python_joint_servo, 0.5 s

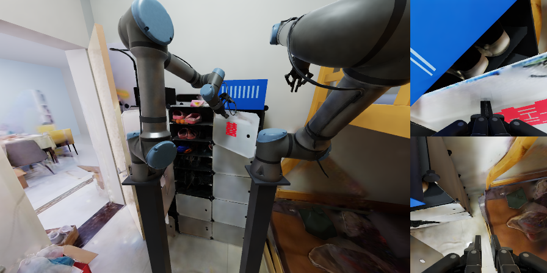R joints -106 -51 -107 -94 89 5, 224 -518 427, 31 -13 -94, -37 -93 0, 16. L joints -131 -93 -105 -195 -97 -152, 354 -146 250, 70 -48 -53, -71 -54 -46, 0. Camera -562 6 387, 95 0 -30, 0 -100 0
right.servo_j([-1.856, -0.883, -1.876, -1.632, 1.554, 0.085])
right.gripper.move(0.016)
left.servo_j([-2.295, -1.623, -1.835, -3.398, -1.700, -2.650])
left.gripper.move(0.000)

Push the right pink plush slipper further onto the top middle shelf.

left.servo_j([-2.363, -1.703, -1.808, -3.294, -1.825, -2.921])
